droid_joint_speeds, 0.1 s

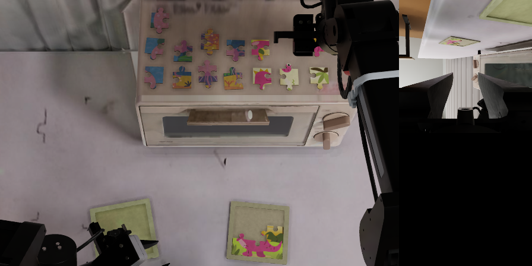R joints 4 126 122 -55 2 5, 546 -210 253, 50 -2 -87, 3 100 0, 40. L joints -14 113 11 68 46 30, 248 64 95, 40 -83 -40, 90 43 0, 39. Camera 7 3 1112, 41 -1 -91, -3 -100 0

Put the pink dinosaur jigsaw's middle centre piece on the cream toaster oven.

[-0.02, -0.67, -0.94, 0.25, -0.01, -0.01, 0.52, 0.00, 0.00, 0.00, 0.00, 0.00, 0.00, 0.52]
